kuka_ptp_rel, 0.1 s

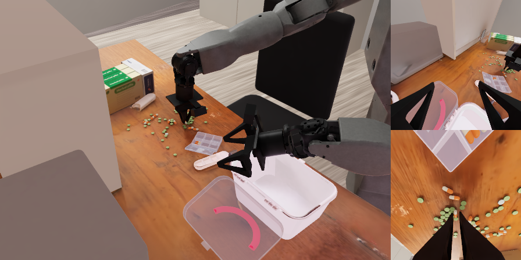R joints -43 -18 62 62 45 6 77, 635 -49 16, 1 0 -100, 72 70 0, 12. L joints -31 4 3 -125 5 27 -1, 448 257 175, 93 3 -37, 2 -100 -1, 90. Camera 349 942 778, 19 -76 -62, -97 -24 0

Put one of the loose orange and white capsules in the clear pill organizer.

R: PTP_REL {A1 0.01, A2 0.14, A3 -0.02, A4 -0.19, A5 0.14, A6 -0.05, A7 -0.01}
R: GRIP(11.6)
L: GRIP(89.4)
